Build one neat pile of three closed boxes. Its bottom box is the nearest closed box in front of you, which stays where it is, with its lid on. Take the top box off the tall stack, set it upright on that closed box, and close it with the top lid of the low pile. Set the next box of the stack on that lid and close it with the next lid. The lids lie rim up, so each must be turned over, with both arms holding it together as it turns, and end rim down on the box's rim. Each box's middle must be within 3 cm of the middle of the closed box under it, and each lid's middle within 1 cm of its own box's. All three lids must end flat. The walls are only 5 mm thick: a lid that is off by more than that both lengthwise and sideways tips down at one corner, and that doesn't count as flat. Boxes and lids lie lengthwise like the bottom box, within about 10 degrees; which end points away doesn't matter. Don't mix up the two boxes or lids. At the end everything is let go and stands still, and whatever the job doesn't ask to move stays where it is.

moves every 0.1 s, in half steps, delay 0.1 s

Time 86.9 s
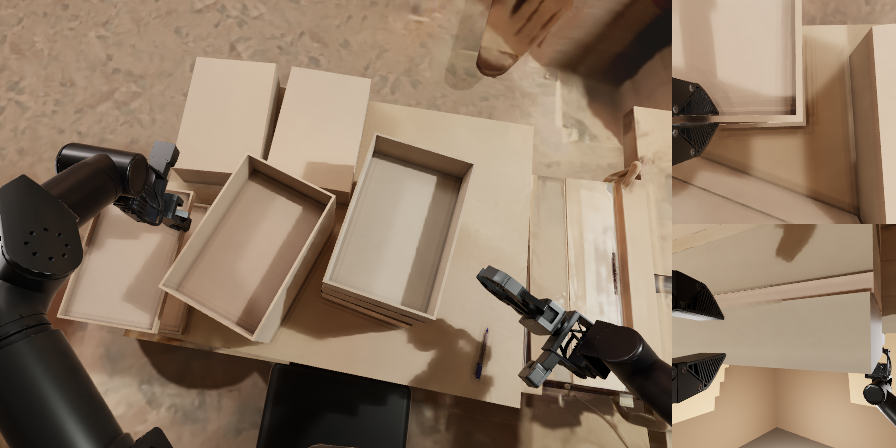C573 R578713287425500566500400500031e629640204 L406743321500600499598500483006e407618268

L501382512502522498495
L501382514504524500495
L505382510504524500495
L509382509504524498495
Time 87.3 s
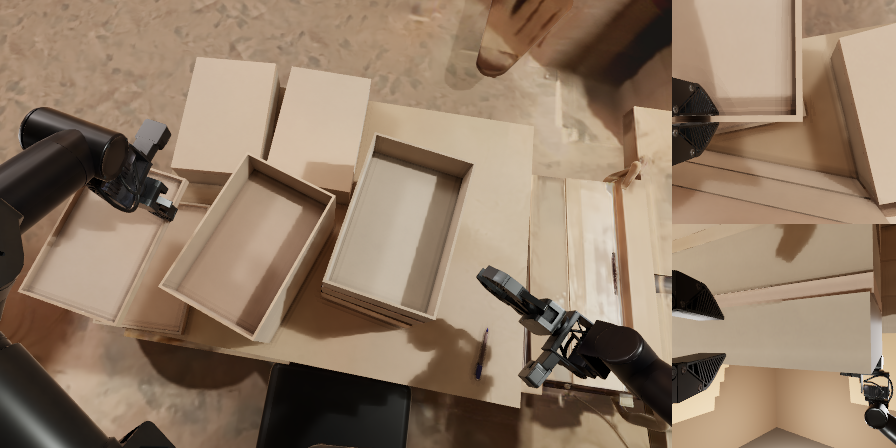C573 R578713287425500566500400500031e629640204 L405721321500600498594500466006e404605263

L530390506504524498495
L548398503504524500495
L570412501502526500495
L578418501504526500495
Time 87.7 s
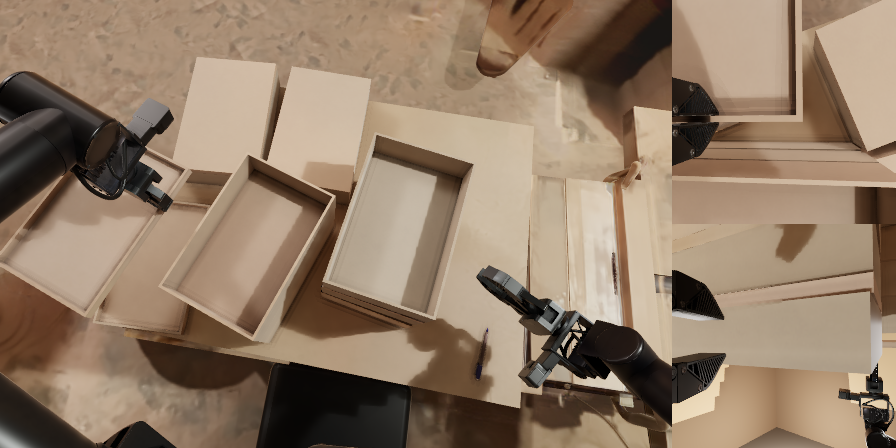C573 R578713287425500566500400500031e629640204 L414700320500600499586499449006e404592259

L568436499502520500495
L554448500502516500495
L528470502502510502495
L510486503
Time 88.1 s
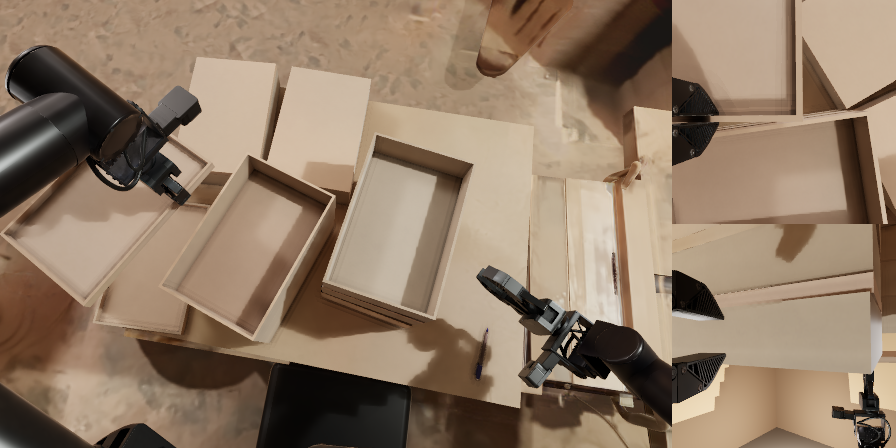C573 R578713287425500566500400500031e629640204 L425691320501600499580499440006e407586258

L498496502
L496498502
L496498502
L498496502
L498498502
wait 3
L516490505500506498495e506496500
L561464514502522496495e522482504
L623434517504542494495e546466507
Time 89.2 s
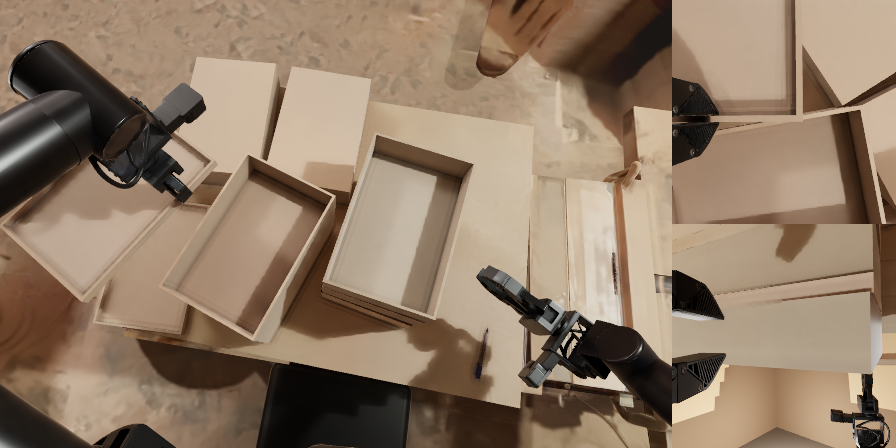C573 R578713287425500566500400500031e629640204 L427688321500600500577500437006e409584258

L672410508506558494495e564452506
L693400489504570496495e576446501
L689404465502572500495e578448497
L664420447500566504495e575454493
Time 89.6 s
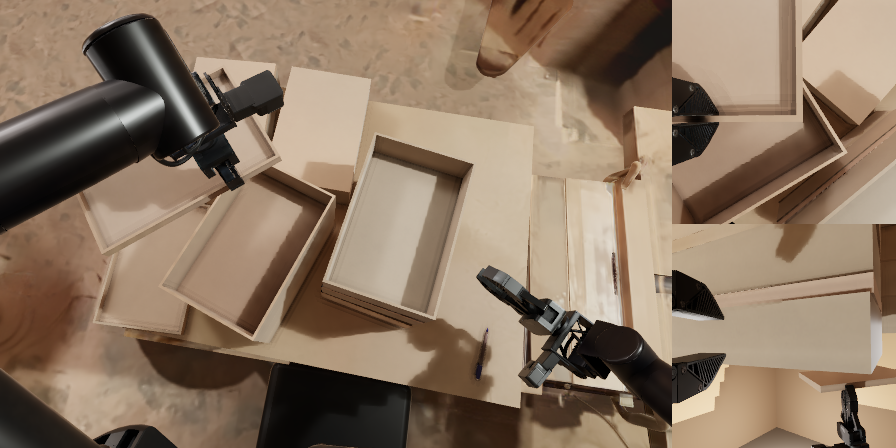C573 R578713287425500566500400500031e629640204 L464669319503600501540500408006e422575258

L626440443499554508495e561464492
L575464459500534506495e539478493
L531486480500514502495e516492497
L504498496
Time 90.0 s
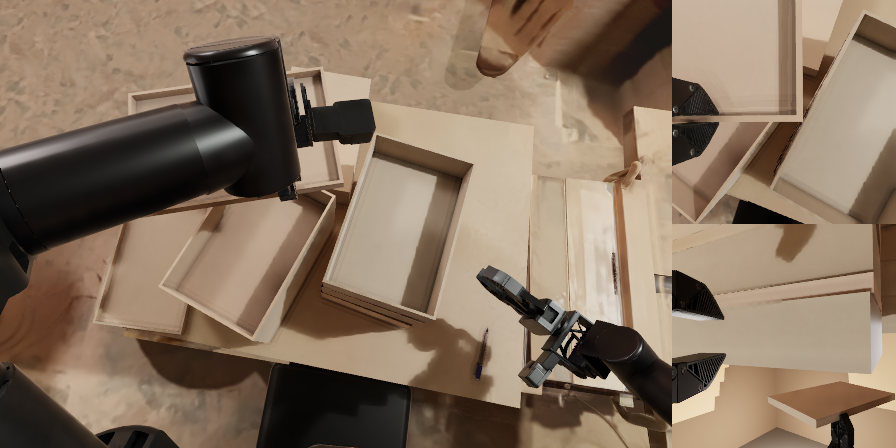C573 R578713287425500566500400500031e629640204 L481661311500600500515500401006e431570257

hold
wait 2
R498498502500502502500e500500500
R493490508500504506500e500500500
R487480517497508512500e500502500
